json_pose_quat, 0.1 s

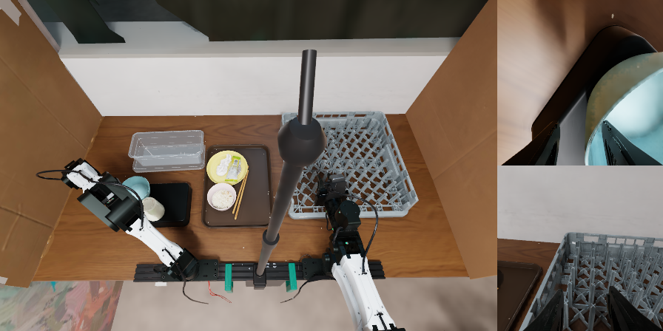R 270 -222 231, 99 12 -7, 12 -99 6, 33. L 262 540 81, 10 -15 -98, 62 -76 18, 33. Camera -140 43 1006, 51 0 -86, -1 -100 0
{"right": {"position": [0.270, -0.222, 0.231], "rotation": [0.022, -0.728, -0.064, -0.682], "gripper": 0.033}, "left": {"position": [0.262, 0.540, 0.081], "rotation": [0.090, 0.939, 0.331, 0.020], "gripper": 0.033}}

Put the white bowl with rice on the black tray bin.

{"right": {"rotation": [0.022, -0.727, -0.064, -0.683]}, "left": {"position": [0.262, 0.541, 0.104], "rotation": [0.090, 0.939, 0.331, 0.025], "gripper": 0.034}}
